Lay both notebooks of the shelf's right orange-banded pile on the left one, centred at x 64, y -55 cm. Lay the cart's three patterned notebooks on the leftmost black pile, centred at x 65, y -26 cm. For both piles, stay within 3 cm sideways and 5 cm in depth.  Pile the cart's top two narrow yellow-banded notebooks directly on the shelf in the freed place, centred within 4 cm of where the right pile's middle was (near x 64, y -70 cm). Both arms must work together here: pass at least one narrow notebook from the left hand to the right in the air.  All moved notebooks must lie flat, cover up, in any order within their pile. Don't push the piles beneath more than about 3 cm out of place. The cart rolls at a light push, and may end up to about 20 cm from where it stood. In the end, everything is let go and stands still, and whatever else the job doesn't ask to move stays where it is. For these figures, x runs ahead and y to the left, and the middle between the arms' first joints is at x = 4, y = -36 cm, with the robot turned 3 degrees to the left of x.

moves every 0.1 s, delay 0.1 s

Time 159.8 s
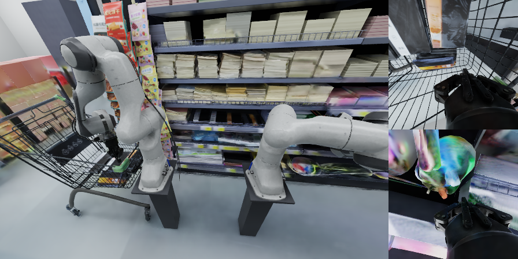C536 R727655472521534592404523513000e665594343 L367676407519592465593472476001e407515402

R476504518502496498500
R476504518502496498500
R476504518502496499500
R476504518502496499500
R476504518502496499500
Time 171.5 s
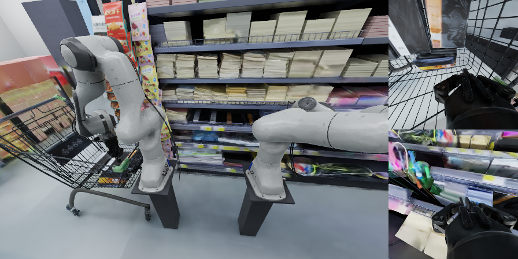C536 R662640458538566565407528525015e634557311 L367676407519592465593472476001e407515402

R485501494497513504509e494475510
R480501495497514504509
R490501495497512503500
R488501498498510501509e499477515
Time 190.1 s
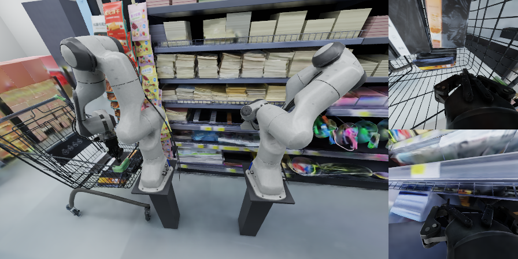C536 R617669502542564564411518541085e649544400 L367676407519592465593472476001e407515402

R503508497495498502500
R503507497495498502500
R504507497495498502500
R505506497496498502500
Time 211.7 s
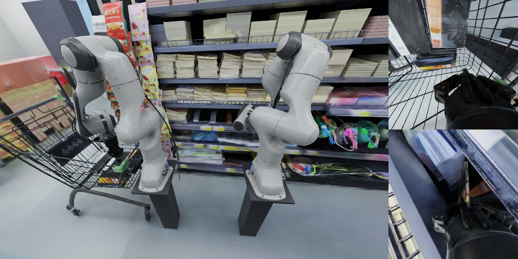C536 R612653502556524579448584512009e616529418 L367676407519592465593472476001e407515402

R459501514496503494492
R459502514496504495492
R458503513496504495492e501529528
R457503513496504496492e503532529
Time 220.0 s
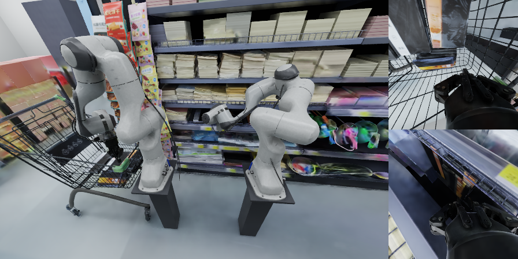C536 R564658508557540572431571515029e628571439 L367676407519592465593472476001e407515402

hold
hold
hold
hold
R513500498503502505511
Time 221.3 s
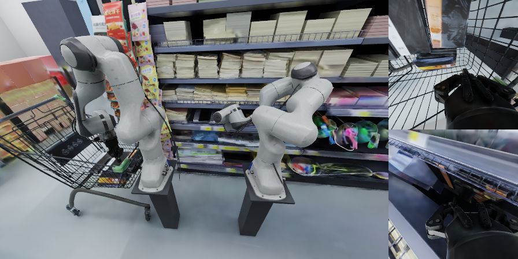C536 R589659504557544569420549535062e646566422 L367676407519592465593472476001e407515402

R541497492508503514515
R542500492507502514512e527474448
R541501492506501514512e522471449
R540502493504499512510
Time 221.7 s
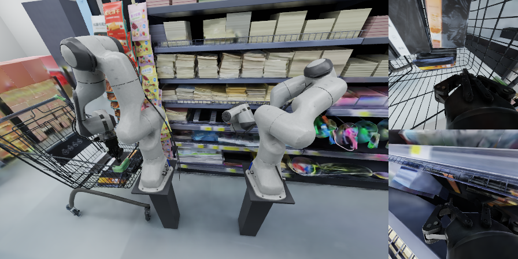C536 R602660502555547569416535542076e653560410 L367676407519592465593472476001e407515402

R538502494503498511505
R535506496501496511510e509472455
R533509498499496511506e506476458
R525509500498495510505
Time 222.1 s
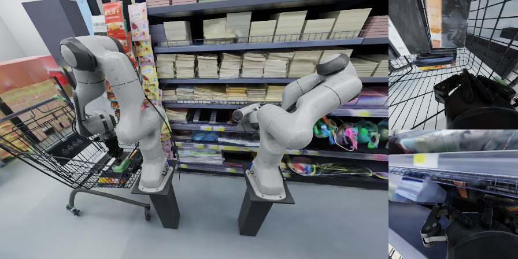C536 R613664499548554569412526541086e656554398 L367676407519592465593472476001e407515402

R517507505498494508500
R509508508497493507500e499489488
R505509509496493506500e498492493
R503508509496493505500
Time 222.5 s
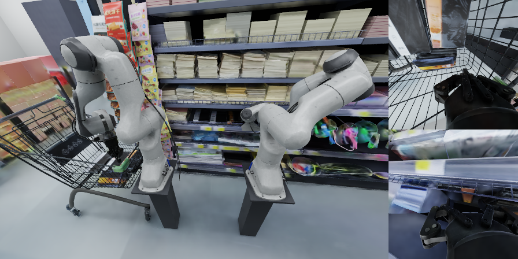C536 R617667499542560569409521537086e656550393 L367676407519592465593472476001e407515402

R502507508496494504500
R501507507495494503500
R500506506495495502500
R500506505495495502500e499499502
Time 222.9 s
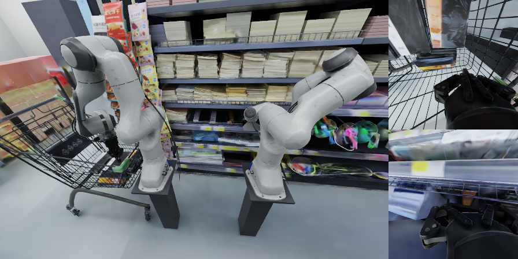C536 R618669500537563568407519533086e655549393 L367676407519592465593472476001e407515402

R499506505496496501500e498499503
R500505504497496500500
R499504505497497500500
R498503505498497500500
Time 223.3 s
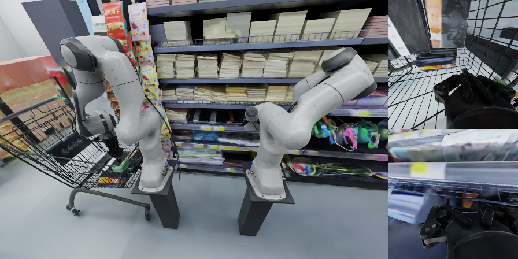C536 R618671500536565567407518532086e655549393 L367676407519592465593472476001e407515402

R498502505498497500500
R500501504498497499500
R501501504498497499500
R503501503499497500500
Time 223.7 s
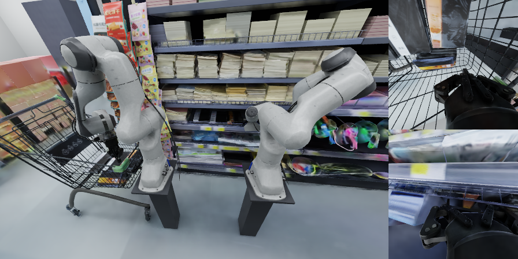C536 R619671500536565567407518532086e655549394 L367676407519592465593472476001e407515402

R503501503499497500500e497495500
R505500503499496500500e497495500
R507500503499497499500
R508500503
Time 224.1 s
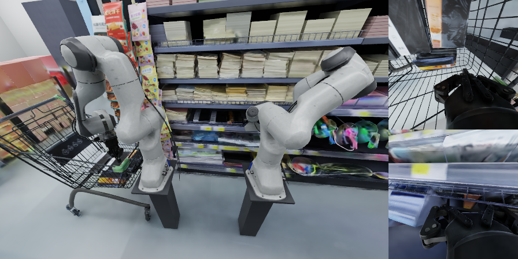C536 R620672500535566566407518531086e655548394 L367676407519592465593472476001e407515402

R508500503
R508500503
R509500503
R510500503
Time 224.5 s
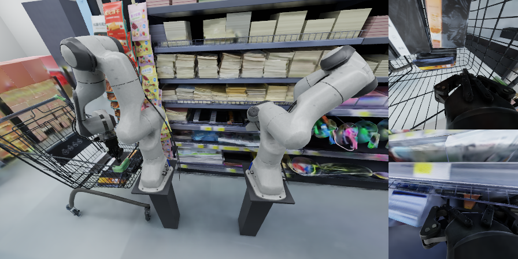C536 R621672500535566566407519530086e654547393 L367676407519592465593472476001e407515402

R512500503
R514500502
R515500502
R515500502e500498495
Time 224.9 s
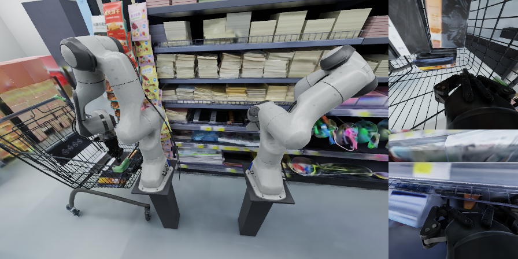C536 R621672501534567566406518530086e654546393 L367676407519592465593472476001e407515402

R515500501e500498495
R515500501
R515500501
R515500501
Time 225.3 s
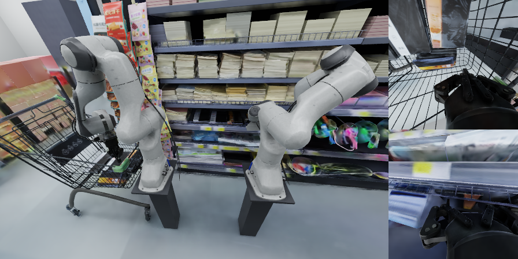C536 R621672501533567567406518529086e654546393 L367676407519592465593472476001e407515402

R515500500
R513500500
R513500499
R512500499
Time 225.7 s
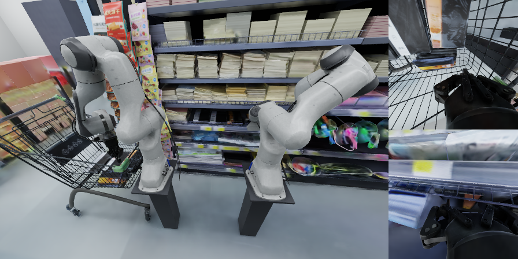C536 R622672501532566567406518528086e653546393 L367676407519592465593472476001e407515402

R512500499
R512500499
R512500499
R512500499
R512500499
R512500499
R512500499
R512500499
R512498499501502499500
R512497498502503499500
R512496498503504499500
R512495497504505498500
R512493497504506498500
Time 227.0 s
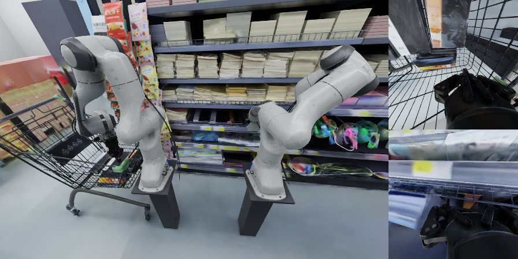C536 R622672501532566568406517528086e653546393 L367676407519592465593472476001e407515402

R512492496505507497500
R512491496506508497500e497495498
R511489496508508496500e496494500
R510488497509508496500
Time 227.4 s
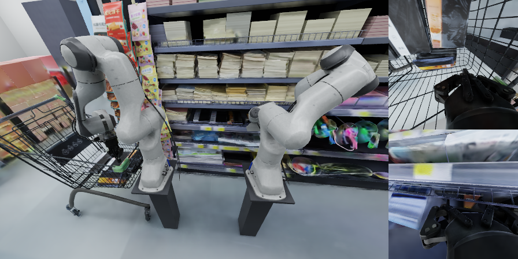C536 R623671500535563569407515534086e653546393 L367676407519592465593472476001e407515402

R509487497509508495500
R508487497509508495500
R507487498509508495500e490491509
R506487499509508495500e487489512
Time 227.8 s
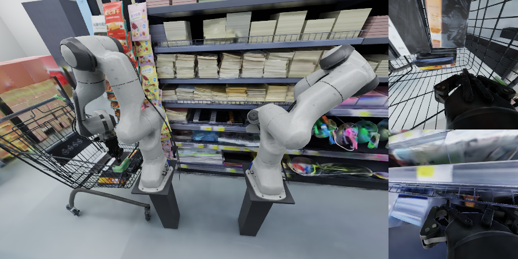C536 R624670499541558570410515540086e652545394 L367676407519592465593472476001e407515402

R506487499510508495500
R506486499510507494500
R506486499510506494500e483487515
R507486499509506494500e481486516
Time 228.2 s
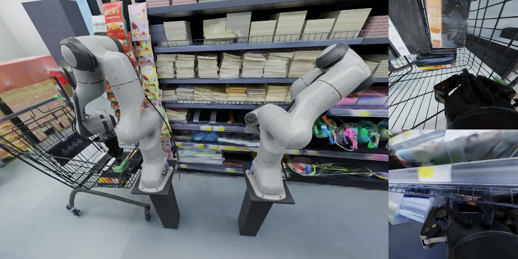C536 R624669498545553572412514545086e650544397 L367676407519592465593472476001e407515402

R507485499509505493500
R508484499510505493500
R508484499510505493500e478486517
R508485498510505493500e477487518
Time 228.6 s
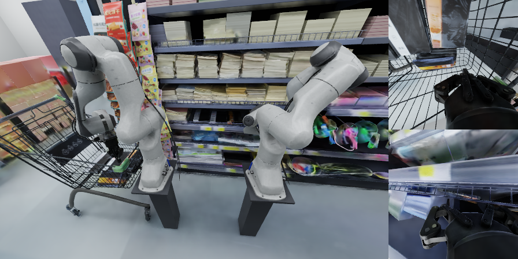C536 R624667498549547574414515548086e646541401 L367676407519592465593472476001e407515402

R508485498509505492500
R509484498509505492500
R509485497509506493500e477490518
R509488497507505495500e482492514
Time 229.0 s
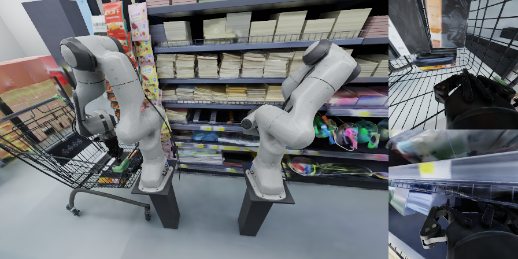C536 R624665498553539575416515551086e642539406 L367676407519592465593472476001e407515402

R508491497505504496500
R508492497503504496500
R508493497502504497500
R507495496501505498500
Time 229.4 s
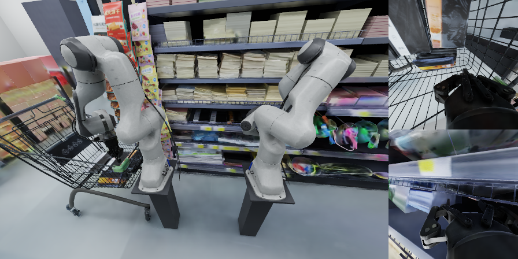C536 R624663498554535577416515552086e638537408 L367676407519592465593472476001e407515402

R507496496501505498500
R507497496501505498500
R507497496501504498500
R507497496501504498500
R507497496501504498500
R507497496501504498500
R507497496501504498500
R507497496501504498500
R507497496501504498500
R507497496501504498500
R507495497500503495500
R507493498498502492500
R507491498497501489500e479488509
R507489499496500486500e474486510
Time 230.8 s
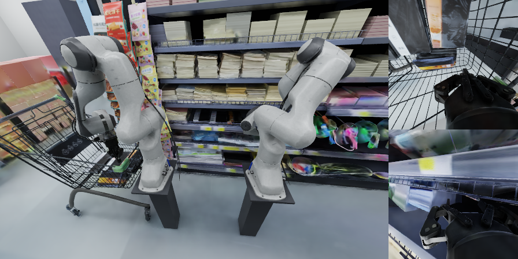C536 R624662498554535577416518551086e636536409 L367676407519592465593472476001e407515402

R507489499495500485500
R506489499494499484500
R506490498494499484500
R505492497494499484500e479491508
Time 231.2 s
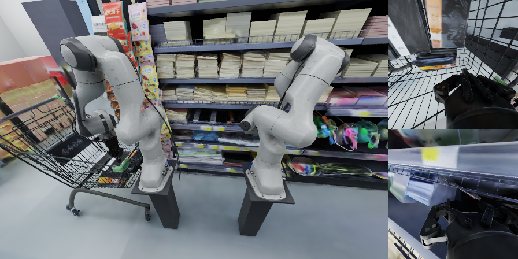C536 R625659499555531578417530546086e629532411 L367676407519592465593472476001e407515402

R505494497493499485500e479491507
R505494497492499485500
R505494497491499485500
R504496497490499486500
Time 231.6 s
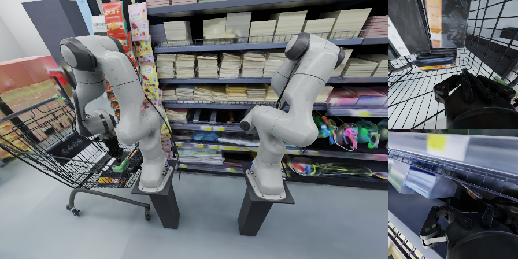C536 R625656500555528579420542542086e624529412 L367676407519592465593472476001e407515402

R504498496490499487500
R503499496489499487500
R503500496489499487500e484493501
R503501496488499487500e484493501
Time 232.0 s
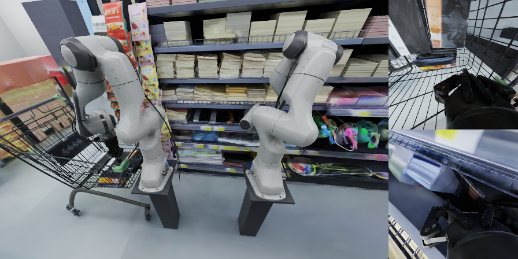C536 R625654501556526579423553536086e621527411 L367676407519592465593472476001e407515402

R502502496488498487500
R502503496488498487500
R502505495490499491500
R503507494492501494500
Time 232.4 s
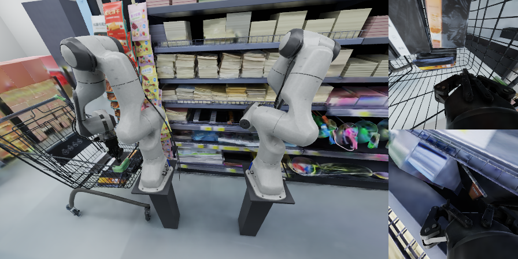C536 R624652502555526579428562530086e617525411 L367676407519592465593472476001e407515402

R503509493493502496500
R503511493493502497500
R502511492494502497500
R502511493494502497500
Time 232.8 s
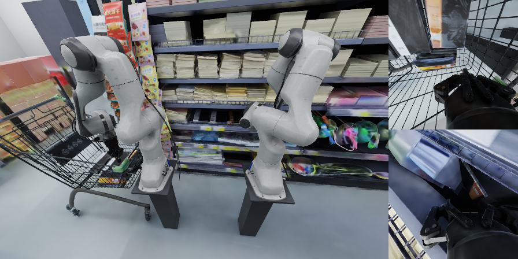C536 R624652502555526579428563529086e616524411 L367676407519592465593472476001e407515402

R503511492494502498500
R503510493495502498500
R503509494497502500500
R503508494
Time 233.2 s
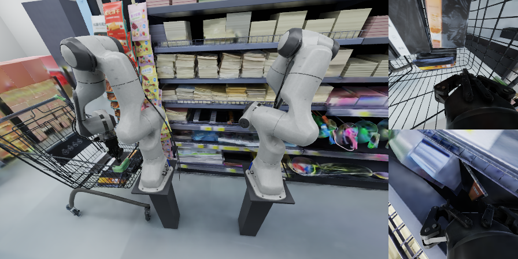C536 R624652501557527578430566528086e616524411 L367676407519592465593472476001e407515402

R503507495
R502507495
R502507496
R502507496
R502507496
R502507496
R502507496
R502507496
R502507496
R502507496
R502507496
R500506495500501500494
R498506495501501499494
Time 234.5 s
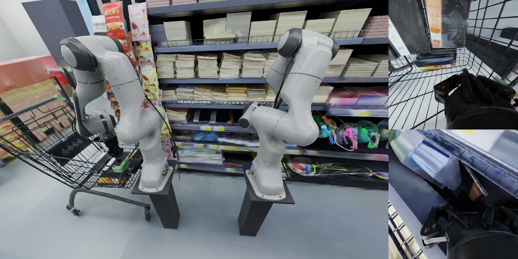C536 R624653501557528577430566528086e616525411 L367676407519592465593472476001e407515402

R496505494502501498484
R498504494503501497490
R497502494503501496481
R500500495504501495490
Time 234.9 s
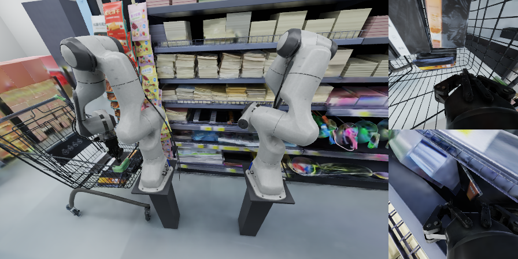C536 R622653501557526578431567527068e616525413 L367676407519592465593472476001e407515402

R500500495503501495483
R502499495503501494492e498507511
R502499495503501494484e496507511
R503499496504501494491
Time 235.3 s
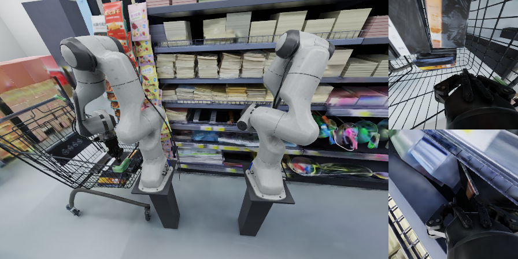C536 R621653500557522579435571527046e615526414 L367676407519592465593472476001e407515402

R502499496502500494486
R500500497501499494494
R488500500501497494491
R480498503501495494500
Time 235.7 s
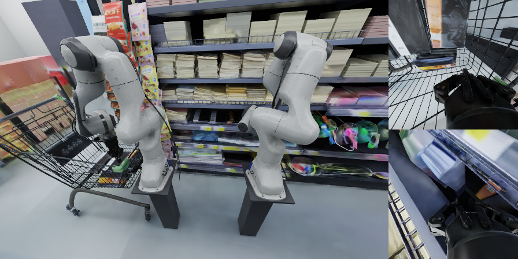C536 R627653498561520576441576528035e614527416 L367676407519592465593472476001e407515402

R477498504501494494493
R476498505500494494500
R477498505501494494492
R478498505501494494500
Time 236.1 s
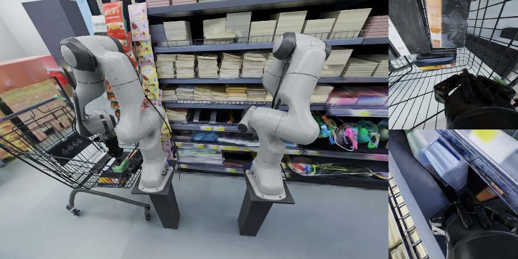C536 R627652498562518577447581524025e614528417 L367676407519592465593472476001e407515402

R478499505499494493494
R477499505497494492500
R477499505496493491500
R477499506495493490500
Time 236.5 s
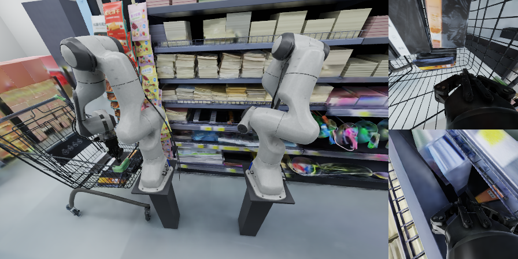C536 R626653498562517577454587518021e613528417 L367676407519592465593472476001e407515402

R478499506494493490495
R478498506494493490495
R479498507494494490495e501503504
R478498507494493490500e502503503
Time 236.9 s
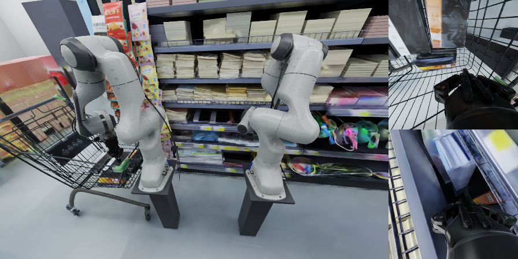C536 R626653498562517577466594506016e613528418 L367676407519592465593472476001e407515402

R478498508493493490500
R478499507493493491500
R478499508493493491500
R477500507493493491500
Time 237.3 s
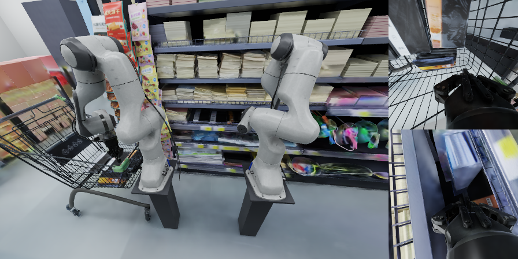C536 R626653498562517577477597497016e613528418 L367676407519592465593472476001e407515402

R477500508493493492500
R477501508494493493500e502502502
R477501508494493494500e503503502
R478501508495494495500
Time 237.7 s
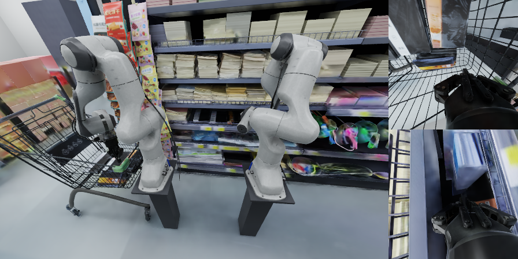C536 R626653498562517577489598486016e612528418 L367676407519592465593472476001e407515402

R478502507495494495500
R478502507495494496500
R478502507497494498500
R478502507499495501500
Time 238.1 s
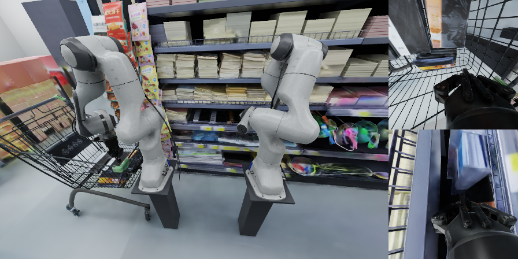C536 R626653498562518577497598480016e612528418 L367676407519592465593472476001e407515402

R479501507501495503500
R479501507501496504500
R479501507502496504500
R479501507502496504500
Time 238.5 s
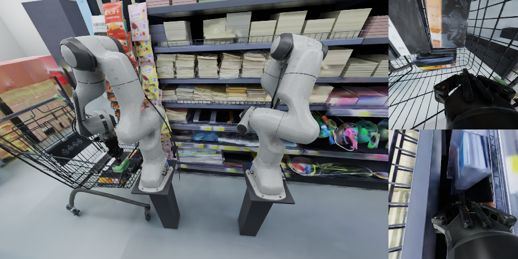C536 R625653498561518577497598479016e612528418 L367676407519592465593472476001e407515402

R481500506502496503500
R487501504501497503500
R493502502501498502500
R498502501
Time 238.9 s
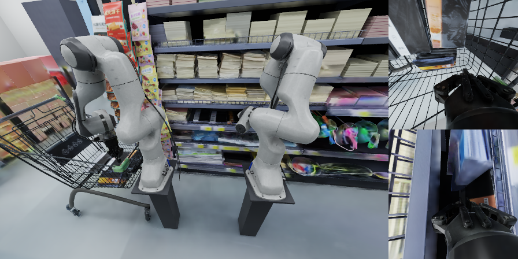C536 R621653500559519579496598479016e612528418 L367676407519592465593472476001e407515402

hold
hold
hold
hold
